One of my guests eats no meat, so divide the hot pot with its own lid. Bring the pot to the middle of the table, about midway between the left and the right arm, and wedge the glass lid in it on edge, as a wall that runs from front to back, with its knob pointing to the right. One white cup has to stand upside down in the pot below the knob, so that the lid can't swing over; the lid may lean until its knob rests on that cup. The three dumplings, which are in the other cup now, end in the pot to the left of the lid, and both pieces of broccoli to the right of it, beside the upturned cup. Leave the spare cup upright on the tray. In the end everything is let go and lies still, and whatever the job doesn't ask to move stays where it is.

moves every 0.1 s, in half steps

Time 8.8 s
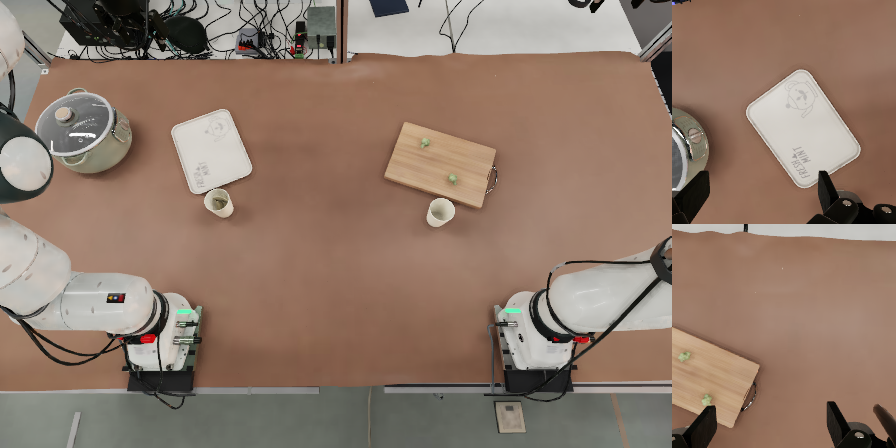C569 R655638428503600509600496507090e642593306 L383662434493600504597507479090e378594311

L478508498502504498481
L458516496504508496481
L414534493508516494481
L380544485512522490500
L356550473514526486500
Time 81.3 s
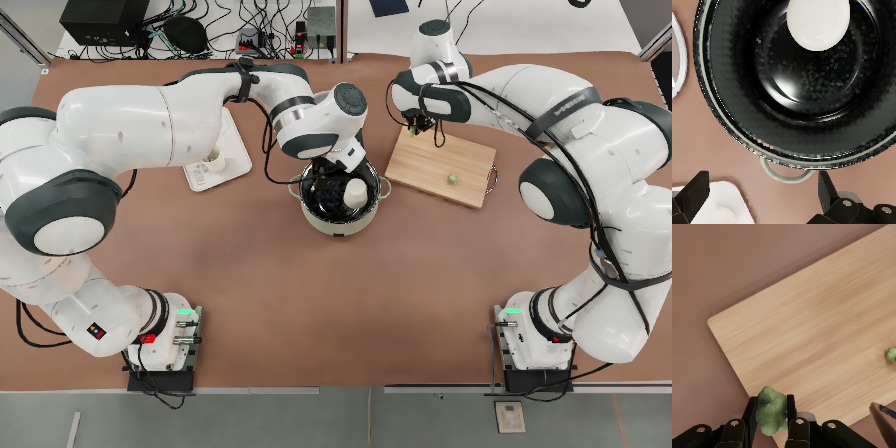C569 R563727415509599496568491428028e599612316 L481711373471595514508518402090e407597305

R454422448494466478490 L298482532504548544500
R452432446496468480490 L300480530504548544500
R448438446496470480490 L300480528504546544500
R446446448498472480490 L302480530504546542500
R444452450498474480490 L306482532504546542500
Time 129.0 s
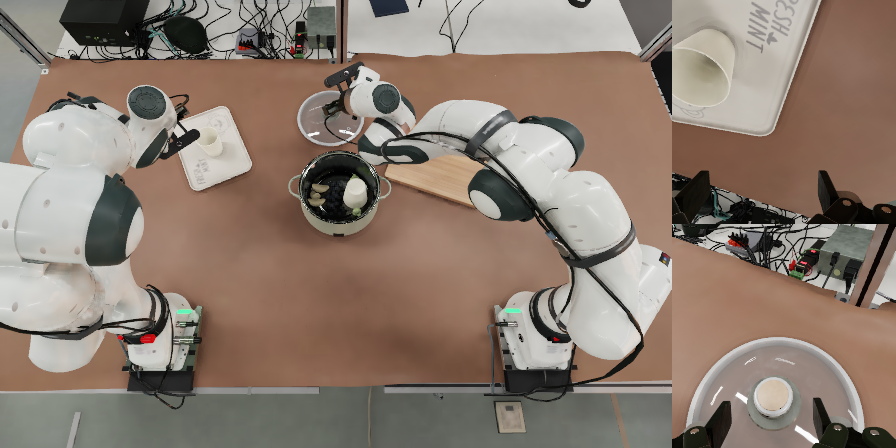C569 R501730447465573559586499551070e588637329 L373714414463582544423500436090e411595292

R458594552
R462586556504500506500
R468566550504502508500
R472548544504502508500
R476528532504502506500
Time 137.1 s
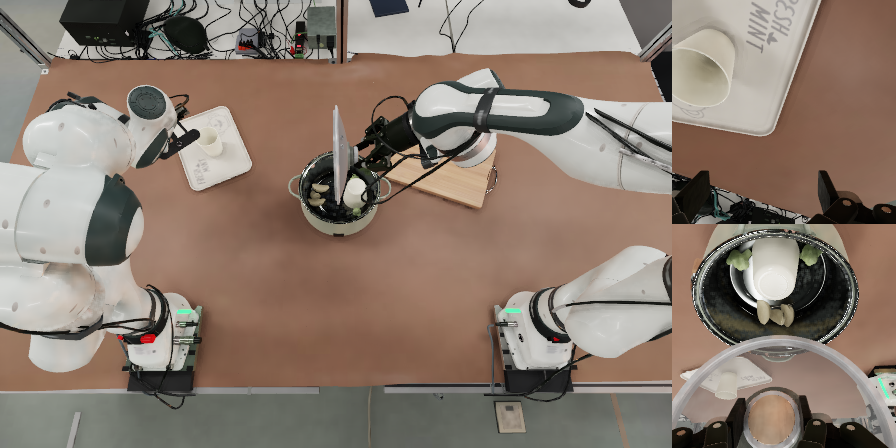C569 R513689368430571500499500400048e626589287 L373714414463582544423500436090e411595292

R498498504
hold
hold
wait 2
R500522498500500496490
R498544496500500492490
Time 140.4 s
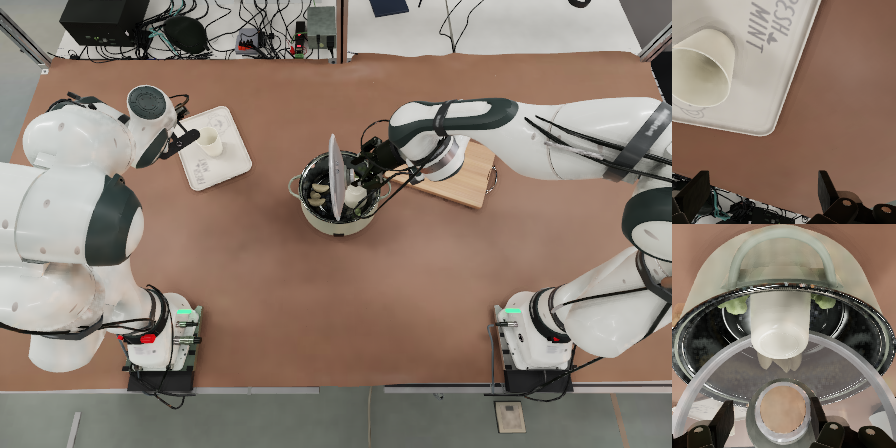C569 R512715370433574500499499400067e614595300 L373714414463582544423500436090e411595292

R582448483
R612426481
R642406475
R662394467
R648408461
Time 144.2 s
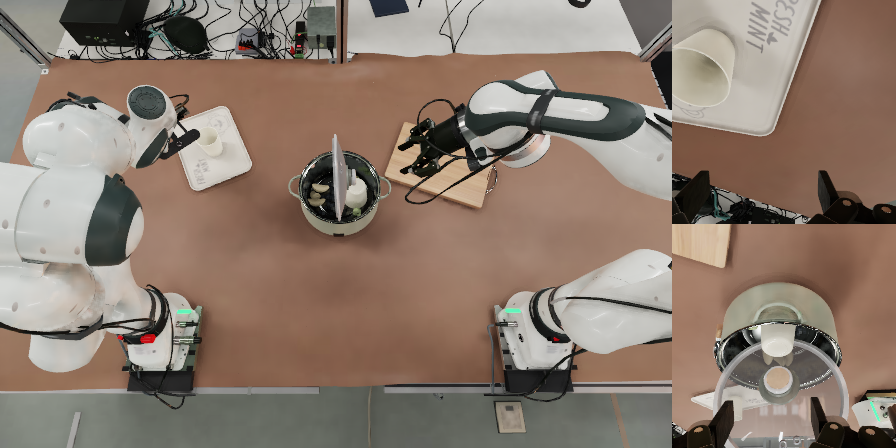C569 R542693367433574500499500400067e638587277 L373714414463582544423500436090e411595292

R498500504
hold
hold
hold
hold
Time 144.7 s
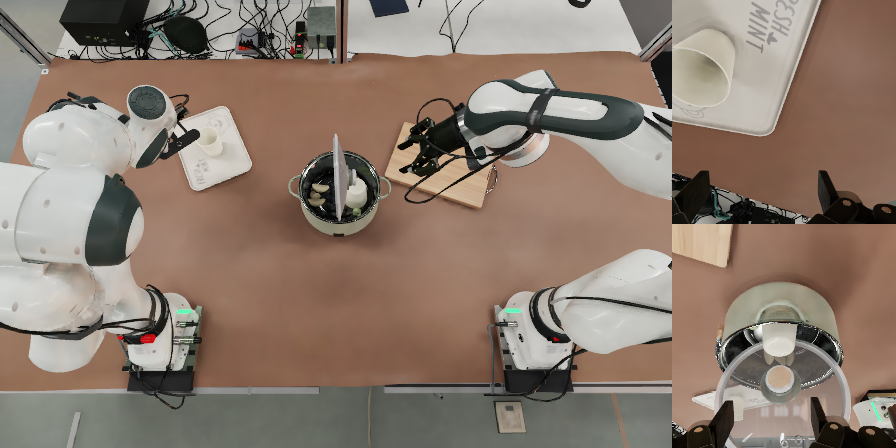C569 R542693368433574501499500400067e637587277 L373714414463582544423500436090e411595292

hold
hold
hold
hold
hold
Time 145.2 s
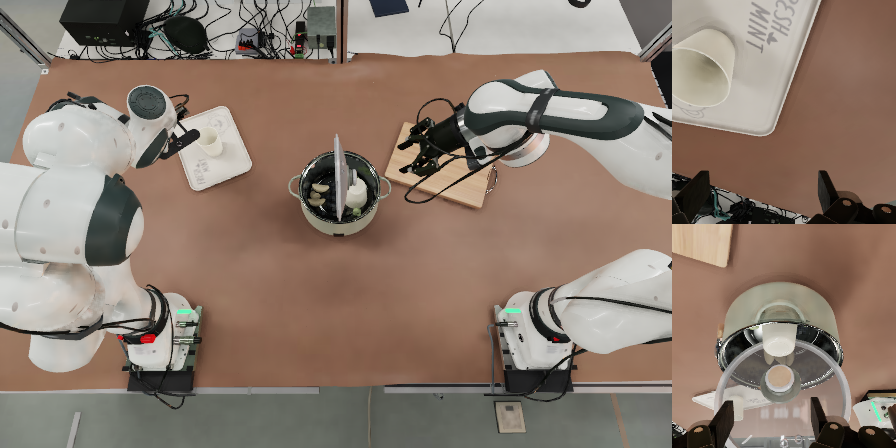C569 R542693368433574501499500400067e637587277 L373714414463582544423500436090e411595292

hold
hold
hold
hold
hold
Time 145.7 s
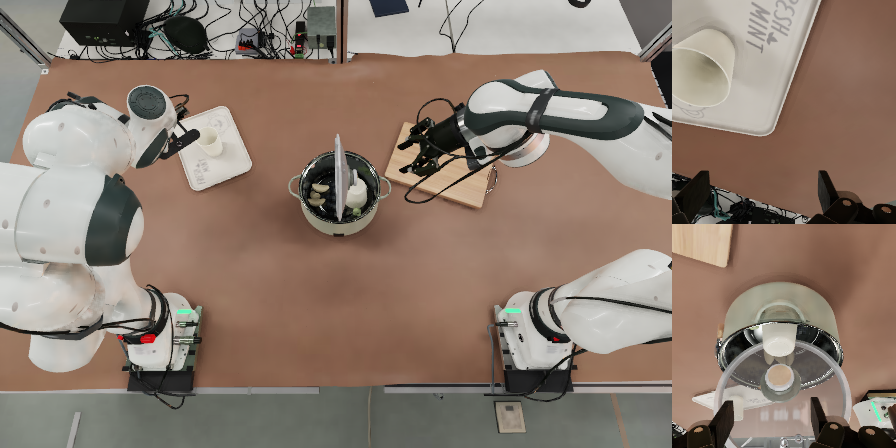C569 R542693368433574501499500400067e637587277 L373714414463582544423500436090e411595292

hold
hold
hold
hold
hold
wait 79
done
